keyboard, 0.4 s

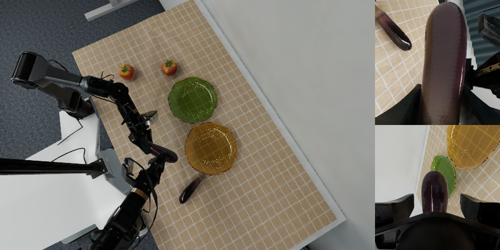R -90 687 38, 41 52 75, -26 86 -45, 75. L -139 695 80, 42 40 -82, -10 -87 -48, 32. Camera 942, 0 97 23, 100 0 0

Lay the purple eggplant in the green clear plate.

R> d14 f19 s25 k1 e10 j12 L> s1 x7
